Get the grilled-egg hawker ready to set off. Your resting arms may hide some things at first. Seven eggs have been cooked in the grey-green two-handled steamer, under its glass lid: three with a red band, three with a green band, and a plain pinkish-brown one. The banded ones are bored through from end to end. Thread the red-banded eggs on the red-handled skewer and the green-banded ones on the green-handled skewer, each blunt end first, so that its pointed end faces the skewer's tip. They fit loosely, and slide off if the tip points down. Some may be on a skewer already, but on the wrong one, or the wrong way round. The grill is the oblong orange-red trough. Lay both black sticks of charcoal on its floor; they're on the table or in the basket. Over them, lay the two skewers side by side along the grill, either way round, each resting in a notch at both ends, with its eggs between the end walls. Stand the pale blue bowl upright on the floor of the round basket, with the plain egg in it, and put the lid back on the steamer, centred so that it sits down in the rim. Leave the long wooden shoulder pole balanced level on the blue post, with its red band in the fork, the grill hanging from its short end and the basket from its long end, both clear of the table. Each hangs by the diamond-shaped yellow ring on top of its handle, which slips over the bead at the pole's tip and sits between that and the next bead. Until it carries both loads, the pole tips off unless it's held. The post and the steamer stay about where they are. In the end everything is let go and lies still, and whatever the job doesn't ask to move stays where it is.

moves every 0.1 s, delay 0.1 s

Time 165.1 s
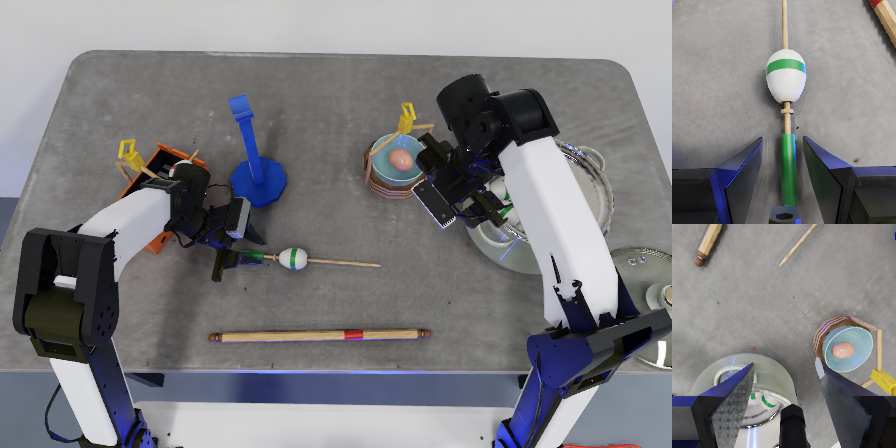C564 R545662341495599515440485579057 L466712338564577497489505401038

L500506487493500500500
L500506487493500500500
L500504490495500500500
L500503492495500500500
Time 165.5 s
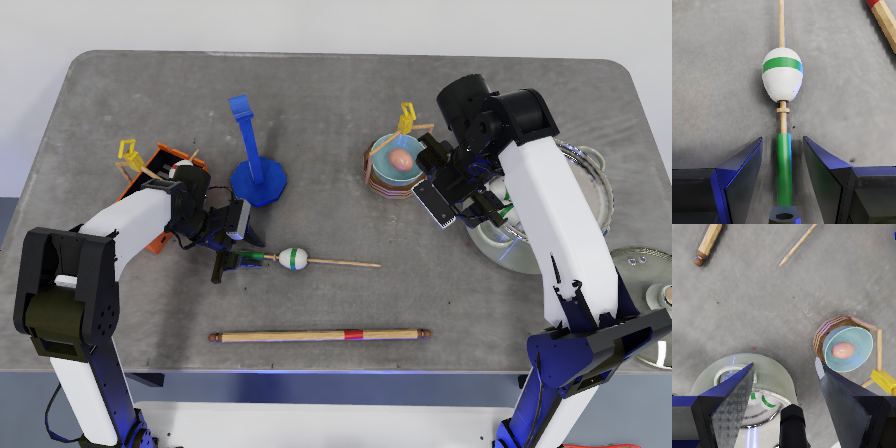C564 R545662341495599515440485579057 L466713337563577495489503401038

L500502492496500500500
L500503492496500500500
L501503492496500500500
L501502493496500500500
L500502493496500500500
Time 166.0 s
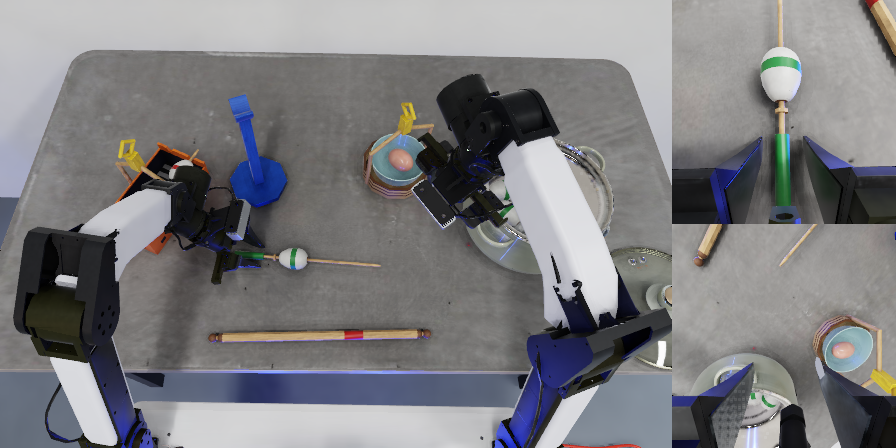C564 R545662341495599515440485579057 L466713337563577495489503401038

L500502493496500500500
L500502492496500500500
L500503492496500500500
L500503492496500500463
L500502493496500500463
L500502493496500500478
L500502493496500500489
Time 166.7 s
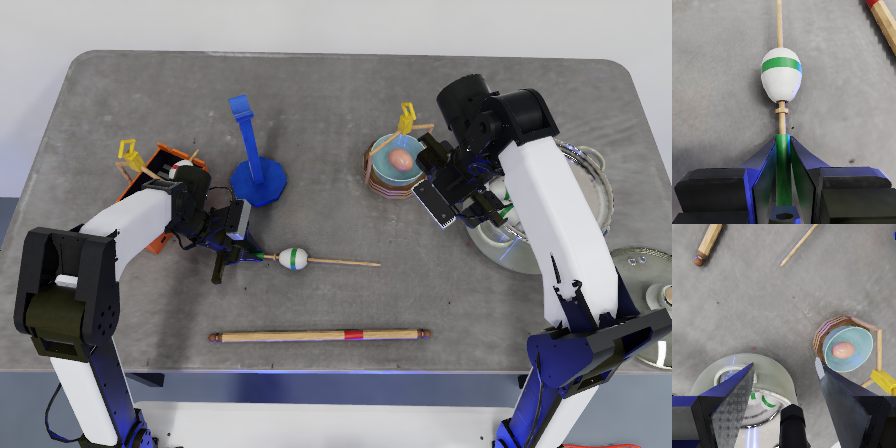C564 R545662341495599515440485579057 L466713337563577495489503401013

L500502492496500500489
L500502492495500500489
L500492492495500496490
L500482492495500492490
L502474491495500488490
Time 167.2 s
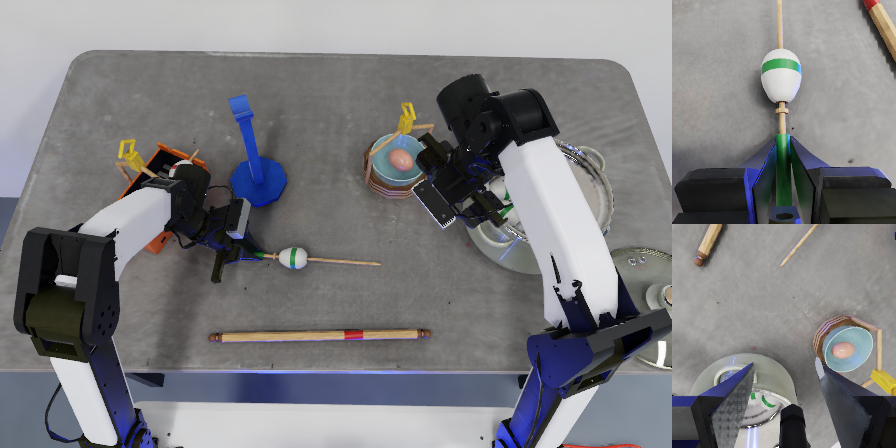C564 R545662341495599515440485579057 L466712337564576494489502401013

L503469490495500486490
L504470483494497487490
L505471477494495489490
L505476469495490493490
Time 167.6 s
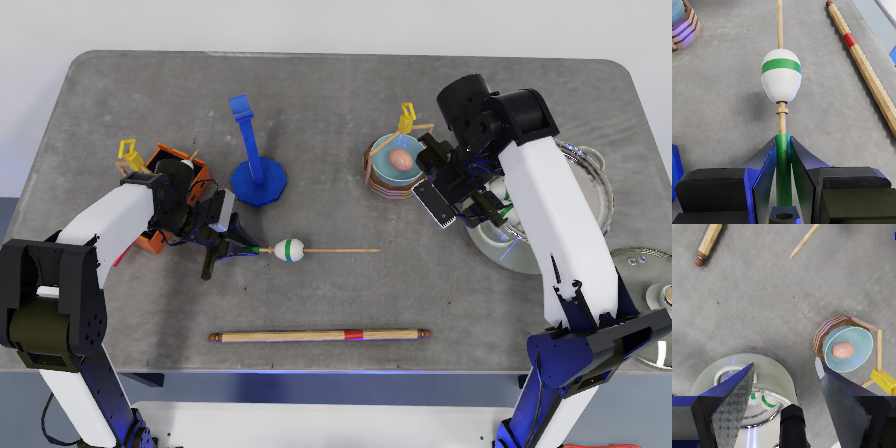C564 R545662341495599515440485579057 L465701334574567495492502400013

L505482464496486496490
L505488472496488497490
L505490474496487499490
L504491468496485500490
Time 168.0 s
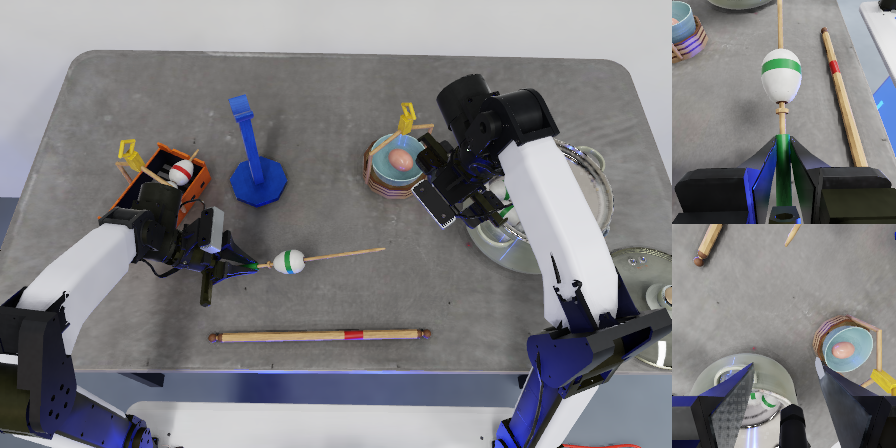C564 R545662341495599515440485579057 L467695323576565505506501400013

L504492472497487500490
L503493473496486500490
L502492468496485501490
L502492473496487500490
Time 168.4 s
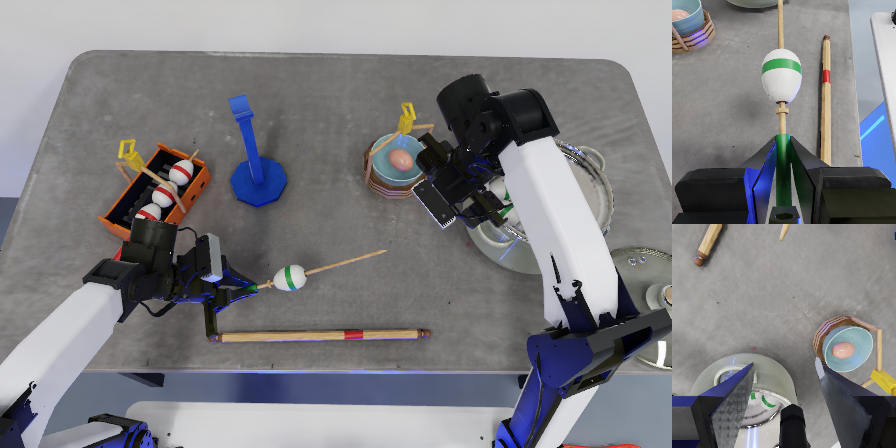C564 R545662341495599515440485579057 L468691311573566518523501403013

L502493473496486501490
L502493468496484501490
L501493473497487501490
L500495473496486501490
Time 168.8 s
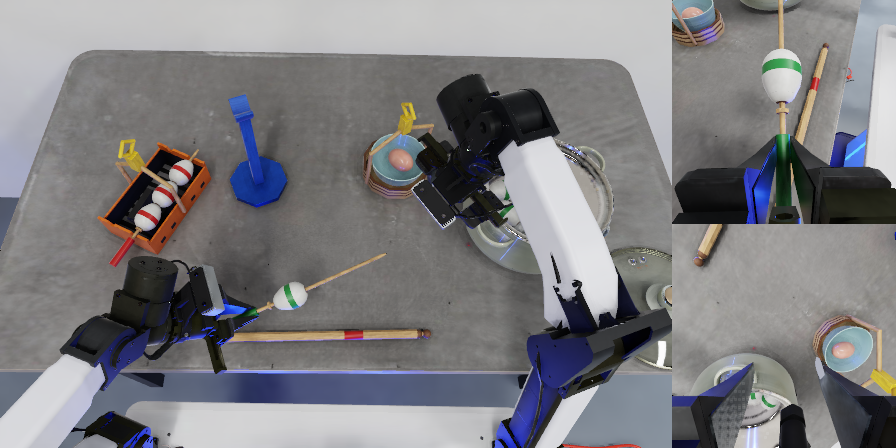C564 R545662341495599515440485579057 L470687300569566530538501408013

L500495469496484502490
L499495473496485501490
L498498480495485502490
L499498482496487503490
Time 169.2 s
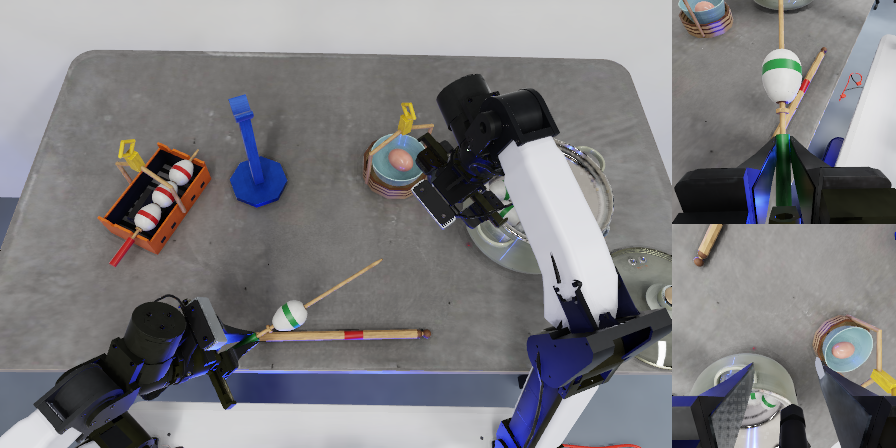C564 R545662341495599515440485579057 L471684288562568539553500415013

L498498488497490502490
L500501499497492503490
L504503505496495505490
L507502506497497505490
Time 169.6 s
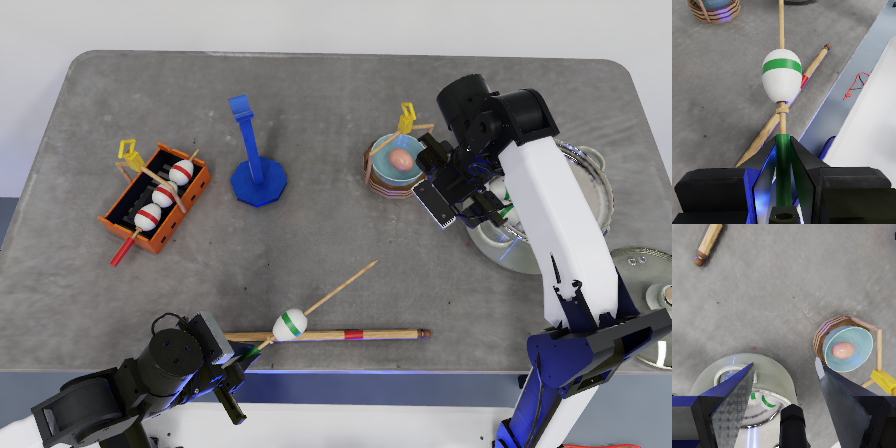C564 R545662341495599515440485579057 L472683286557572541559499419013

L506501505497498504490
L505501505498499504490
L502501504
L502502504499499502490
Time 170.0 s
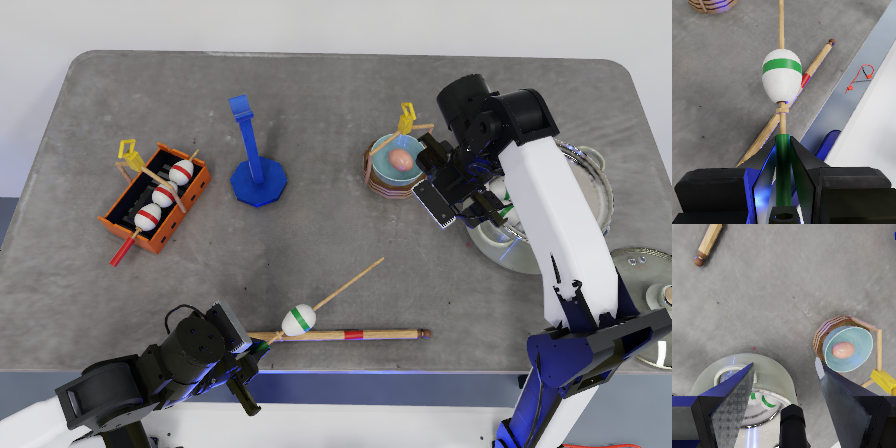C564 R545662341495599515440485579057 L475683287552576539560499420013

L503502504498499503490
L504502505498499503490
L502501503
hold
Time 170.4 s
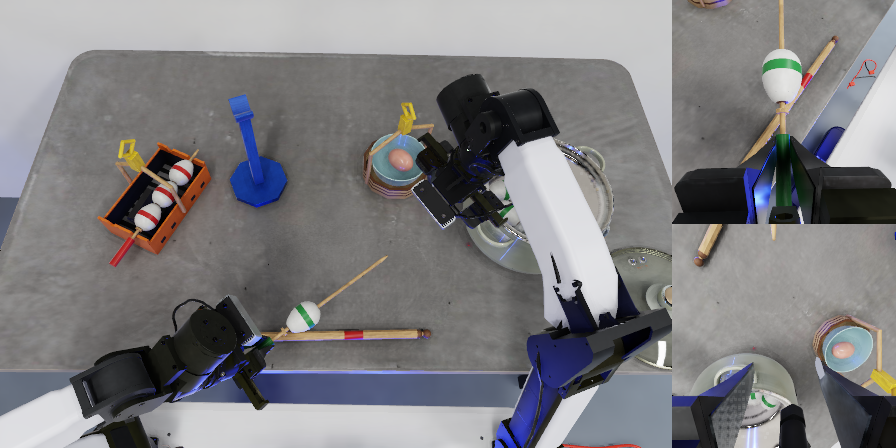C564 R545662341495599515440485579057 L477684289549579537561500420013

hold
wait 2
R497500497499505502500
R494500495499510502500
R490500492498515503500
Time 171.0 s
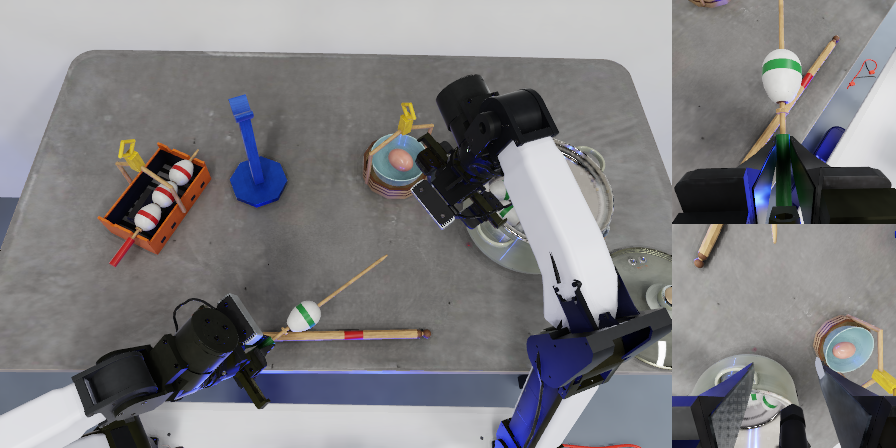C564 R544663340495599514444486581057 L477684289549579537561499421013

R489500490498519504500
R489500489497522504500
R488499490497522504500
R488500489497522504500
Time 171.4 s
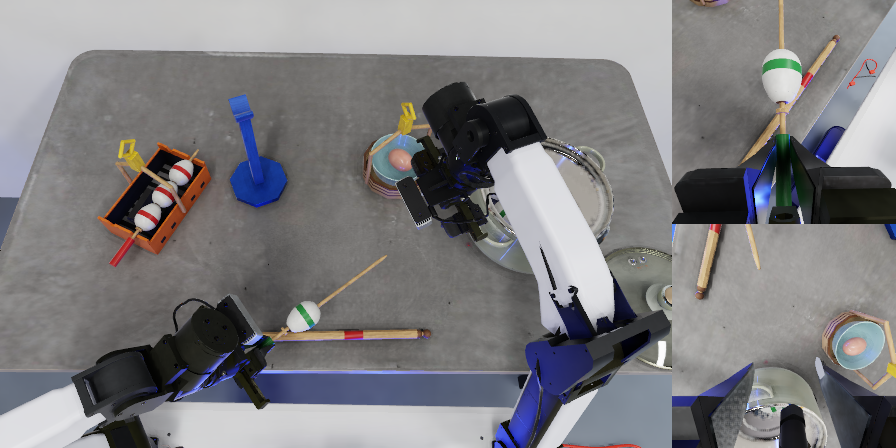C564 R540663337495599513462486592057 L477684289549579537561499421013

R488500489497522504500
R488500489497522504500
R488499490497522504500
R488499490497522504500
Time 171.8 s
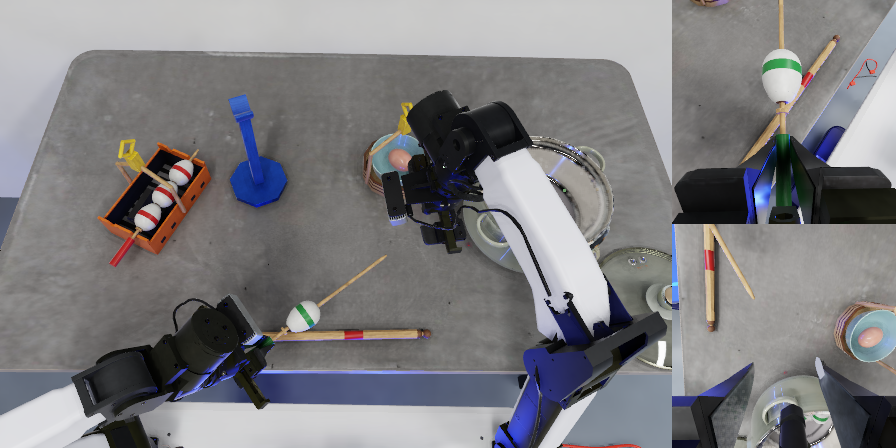C564 R536663333494599510488489599057 L477684289549579537561499421013

R488500489497523504500
R488500489498523504500
R487499490498522504500
R487498492498522504500
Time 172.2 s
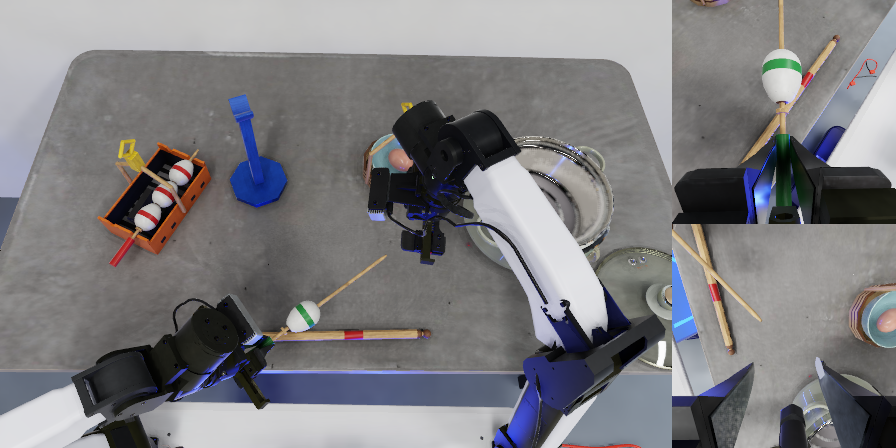C564 R531664328493599508519494598057 L477684289549579537561499421013

R487499492498522504500
R488500491498522504500
R487499491498522504500
R487499492498523504500
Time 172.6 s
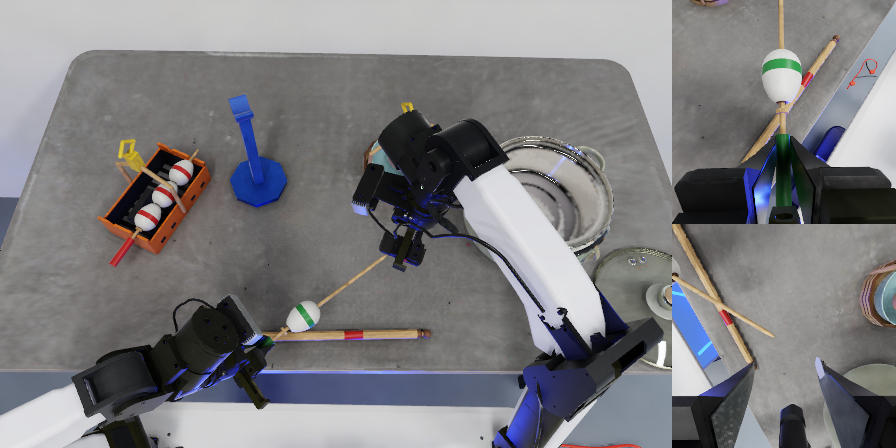C564 R526664324491599506544499590057 L477684289549579537561499421013

R487499492498523504500
R488499492499522504500
R487499492499522504500
R487499492499522505500
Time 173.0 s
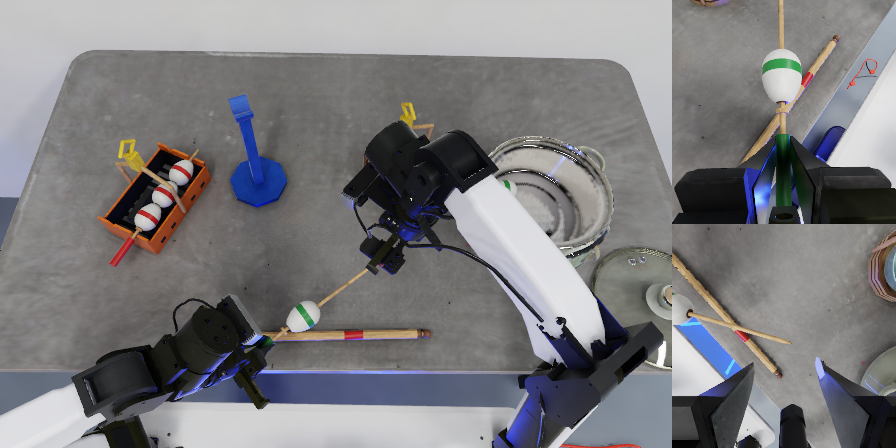C564 R522665320489599505566503575057 L477684289549579537561499421013

R487499493498522505500
R487498493498522504500
R487499493499522504500
R488499493499523504500
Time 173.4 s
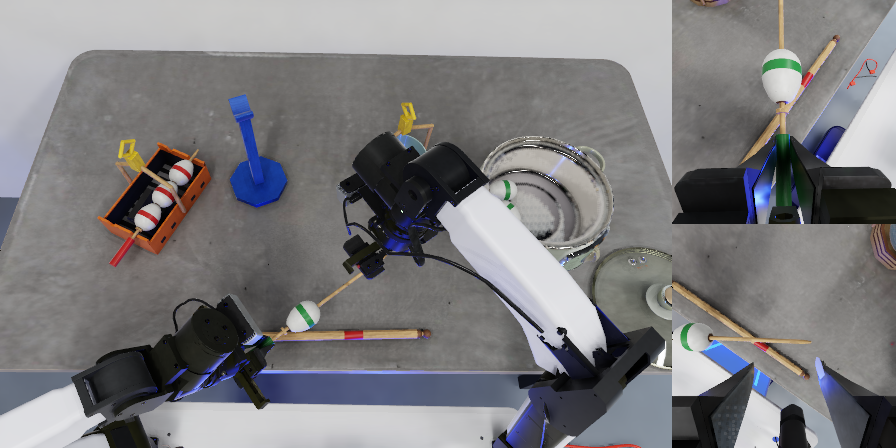C564 R518665316486599505582509557057 L477684289549579537561499421013

R488498494499523504500
R487499493499522503500
R487499493499522503500
R488499494499523504500
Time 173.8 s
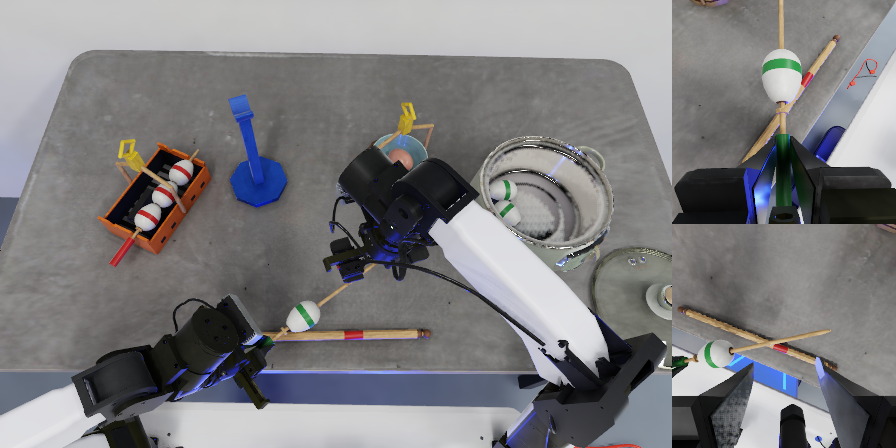C564 R513665312484599505593514533057 L477684289549579537561499421013

R489499494499523504500
R488499494499522504500
R488499494499522503500
R488498495499523503500
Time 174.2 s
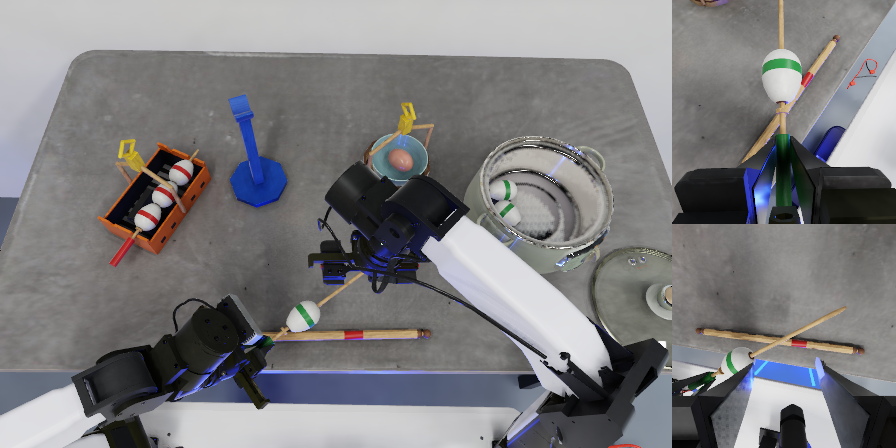C564 R508666308481598506598519503057 L477684289549579537561499421013

R489499495499523503500
R490499495500523503500
R489499495500523503500
R489499496500523503500
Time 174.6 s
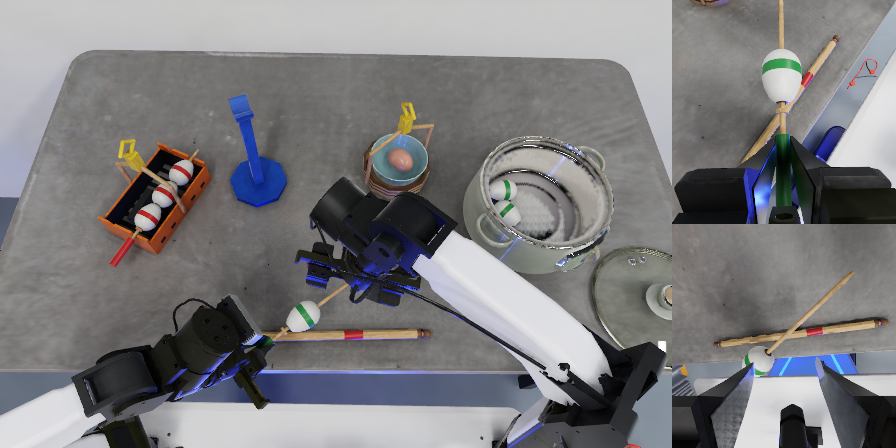C564 R504666304479598507595522480057 L477684289549579537561499421013

R489499496500523503500
R490499496500523503500
R490499496500523503500
R490499496499523502500
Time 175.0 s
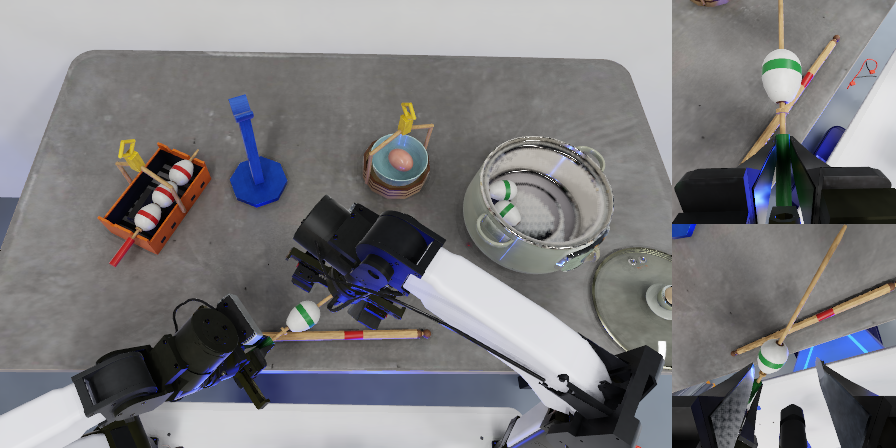C564 R499666300478597509584524451057 L477684289549579537561499421013

R490499496499523502500
R490502497500521502500
R491503498501519502500
R493503500501515502500
